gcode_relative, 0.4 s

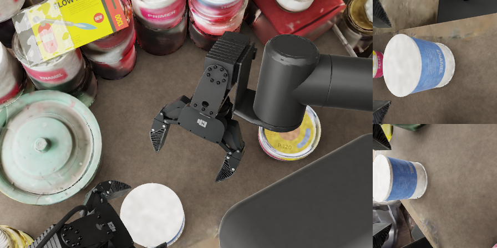R 268 24 138, -36 43 -83, -77 -64 0, 108. L 224 118 133, 9 -55 -83, 99 17 -1, 108. Camera 105 100 1107, 24 -10 -96, -40 -92 0

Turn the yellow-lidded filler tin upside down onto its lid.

T1 G91 G1 X3.6 Y-43.9 Z3.8 A-0.1 B0.3 C-5.7 S107.6
T2 G91 G1 X13.6 Y-43.1 Z4.5 A0.0 B-0.3 C-5.7 S107.8
